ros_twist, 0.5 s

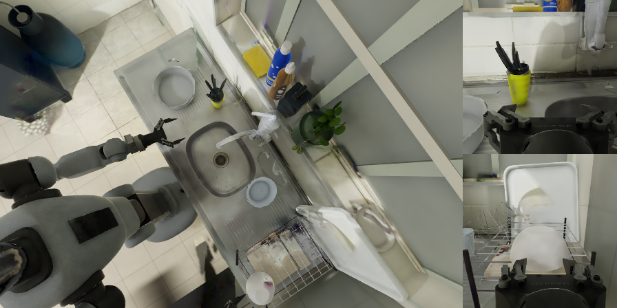R 285 -589 157, 98 3 -19, 4 -100 0, 59. L 423 223 128, 96 -13 -25, -13 -99 0, 102. Camera 509 -86 1042, 6 8 -99, 85 -53 1

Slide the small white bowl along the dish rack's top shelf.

right_twist: {linear: {x: 0.003, y: -0.002, z: -0.001}, angular: {x: 0.01, y: 0.00, z: 0.00}}
right_gripper: {position: 0.059}
left_twist: {linear: {x: 0.000, y: 0.000, z: 0.000}, angular: {x: 0.00, y: 0.00, z: 0.00}}
left_gripper: {position: 0.102}
